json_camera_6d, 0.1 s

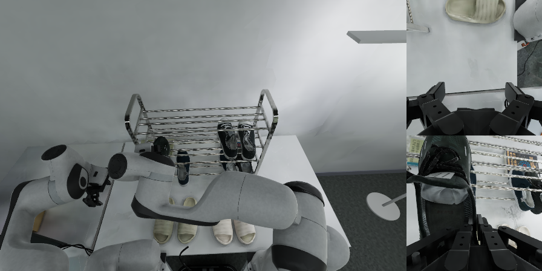R -176 146 794, 18 20 96, 98 -16 -14, 5. L -444 261 798, 5 64 77, -5 77 -64, 85. Camera 1135, -2 -65 -76
{"right": {"position": [-0.176, 0.146, 0.794], "rotation": [-0.131, -0.967, 0.220, 0.976, -0.165, -0.144], "gripper": 0.005}, "left": {"position": [-0.444, 0.261, 0.798], "rotation": [0.998, 0.010, -0.070, -0.052, 0.766, -0.640], "gripper": 0.085}}

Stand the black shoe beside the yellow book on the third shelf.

{"right": {"position": [-0.178, 0.130, 0.808], "rotation": [-0.133, -0.967, 0.218, 0.976, -0.166, -0.142], "gripper": 0.000}, "left": {"position": [-0.444, 0.260, 0.798], "rotation": [0.998, 0.009, -0.070, -0.051, 0.766, -0.641], "gripper": 0.085}}
